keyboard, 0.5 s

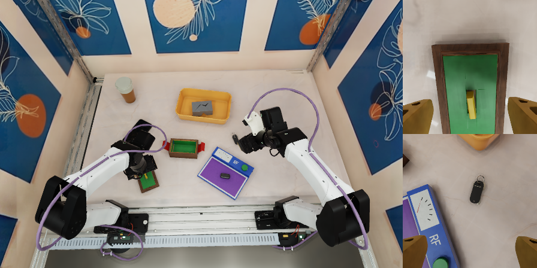R 177 810 452, -31 83 47, 84 0 54, 74. L -255 911 364, -7 98 16, 92 0 40, 65. Camera 961, -2 86 51, 100 2 0

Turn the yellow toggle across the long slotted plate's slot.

L> x1
